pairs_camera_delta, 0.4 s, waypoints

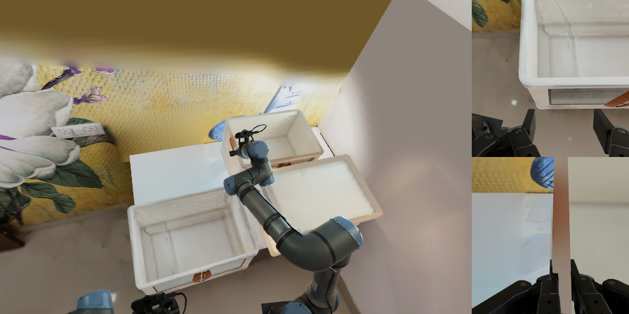R 8 -25 1335, -29 1 96, 94 -19 29, 12. L -259 466 822, -27 4 96, 95 -17 27, 58. Camera 1342, 13 -57 -81

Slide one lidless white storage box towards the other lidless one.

R: position x=-152 y=+27 z=-50 rotation rx=+0.4 ry=+0.5 rz=+0.4 grip=-12 | L: position x=+0 y=+0 z=+0 grip=-1
